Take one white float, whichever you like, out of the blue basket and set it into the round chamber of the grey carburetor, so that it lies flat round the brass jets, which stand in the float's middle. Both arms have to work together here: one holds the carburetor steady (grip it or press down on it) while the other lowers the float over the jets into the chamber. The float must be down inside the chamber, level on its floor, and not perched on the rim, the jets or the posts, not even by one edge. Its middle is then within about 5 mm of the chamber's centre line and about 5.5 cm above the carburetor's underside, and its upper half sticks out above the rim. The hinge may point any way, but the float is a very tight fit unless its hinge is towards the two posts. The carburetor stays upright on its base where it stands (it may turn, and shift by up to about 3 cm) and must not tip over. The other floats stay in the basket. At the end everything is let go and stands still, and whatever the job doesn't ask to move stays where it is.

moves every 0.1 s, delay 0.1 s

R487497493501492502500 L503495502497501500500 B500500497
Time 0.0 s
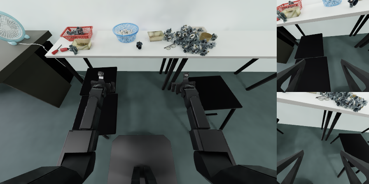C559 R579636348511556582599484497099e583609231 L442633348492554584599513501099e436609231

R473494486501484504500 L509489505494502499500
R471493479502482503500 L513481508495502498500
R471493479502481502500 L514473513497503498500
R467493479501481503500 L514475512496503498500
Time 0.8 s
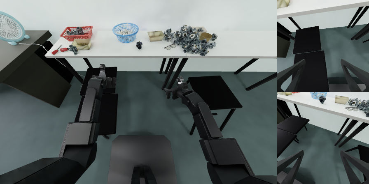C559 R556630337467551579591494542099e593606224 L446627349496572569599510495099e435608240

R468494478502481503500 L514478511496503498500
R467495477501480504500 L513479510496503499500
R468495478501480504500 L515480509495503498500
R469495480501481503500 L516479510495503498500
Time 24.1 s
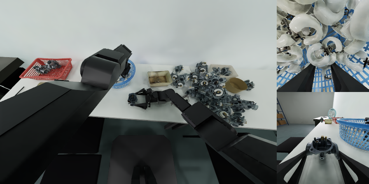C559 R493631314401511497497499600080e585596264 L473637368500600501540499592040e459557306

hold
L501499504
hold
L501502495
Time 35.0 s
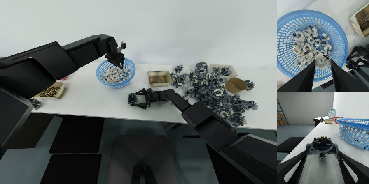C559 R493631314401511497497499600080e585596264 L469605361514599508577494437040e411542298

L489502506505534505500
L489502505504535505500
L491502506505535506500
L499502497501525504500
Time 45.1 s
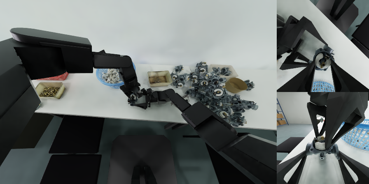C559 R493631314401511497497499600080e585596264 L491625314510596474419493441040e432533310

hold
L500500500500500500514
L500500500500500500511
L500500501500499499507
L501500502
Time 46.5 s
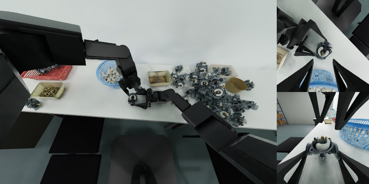C559 R493631314401511497497499600080e585596264 L489612317508598484420496440056e429524310

R500499500500500500520 L495485497503501500500
R499499500500500500520 L498497493
R500500500500500500514 L497499493
R500500499 L497499494
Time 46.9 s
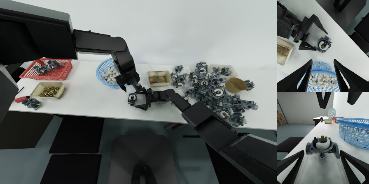C559 R493631314401511497497499600098e585596264 L488606318507599491420500440059e426518309

L498499494
L498499496
L499499498
hold
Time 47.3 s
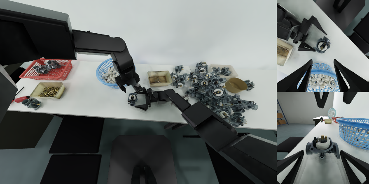C559 R493631314401512497497499600098e585596264 L487606317507599490420499440059e425518309

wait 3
R508498501
R517497501
R525495502
R530496503
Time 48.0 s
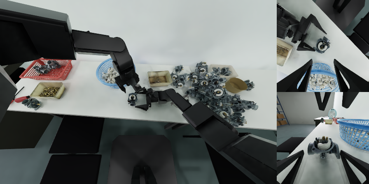C559 R495630313401511496496500600098e587596264 L487606317507599490420499440059e425518309

R524496504
R517495502
R514495500
R515496501
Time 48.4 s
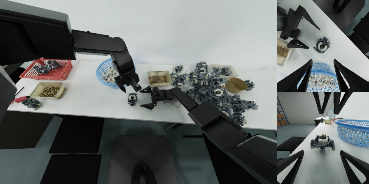C559 R502627314401511496496499600098e592594263 L487606317507599490420499440059e425518309

R514498501
R512499500
R512499500
R513499499
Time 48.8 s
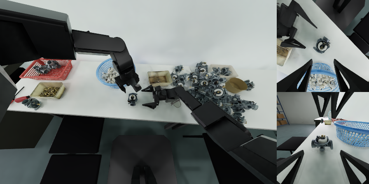C559 R505625315401511496496499600098e594593263 L487606317507599490420499440059e425518309

R513500500
R509501499
R506502499
R505502499
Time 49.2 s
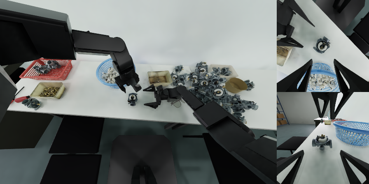C559 R508625315401511497496499600098e596592262 L487606317507599490420499440059e425518309

R505503499
R505503499
R505503499
R504503499
R503501500
hold
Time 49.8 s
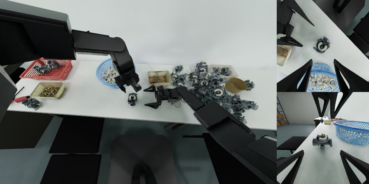C559 R509625315401511497497499600098e597592262 L487606317507599490420499440059e425518309

hold
hold
hold
hold
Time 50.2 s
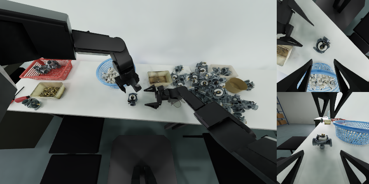C559 R509625315401511497497499600098e597592262 L487606317507599490420499440059e425518309

hold
hold
hold
hold
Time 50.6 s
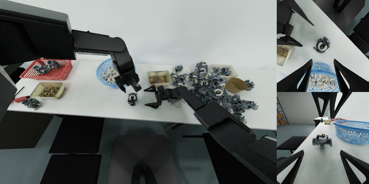C559 R509625315401511497497499600098e597592262 L487606317507599490420499440059e425518309

hold
hold
hold
hold
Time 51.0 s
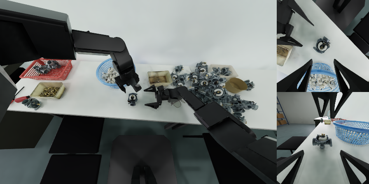C559 R509625315401511497497499600098e597592262 L487606317507599490420499440059e425518309

done
